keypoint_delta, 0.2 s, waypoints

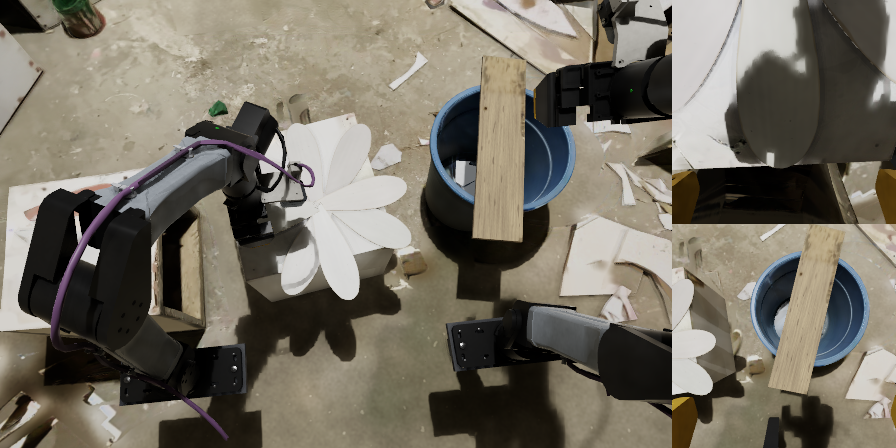R 307 484 311, -5 88 47, 99 0 11, 93. L -156 768 259, -1 100 -2, 26 -2 -96, 89. Camera 1169, -1 96 29, 100 1 0

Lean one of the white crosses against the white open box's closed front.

L500537503500502508501499499
